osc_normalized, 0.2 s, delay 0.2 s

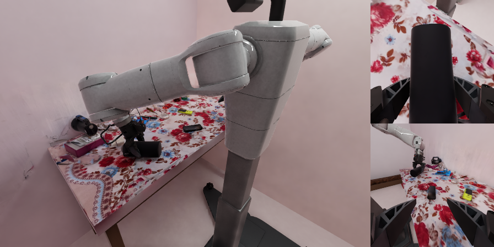R 269 -293 140, 46 80 -37, 87 -50 0, 69. L 394 209 28, -27 -21 -94, -64 77 1, 73. Camera -222 554 579, 59 -63 -51, -73 -68 -1

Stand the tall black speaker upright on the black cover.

[0.000, 0.000, 0.000, 0.000, 0.000, 0.000, -0.57, 0.004, -0.074, 0.228, -0.028, -0.106, -0.079, 0.29]
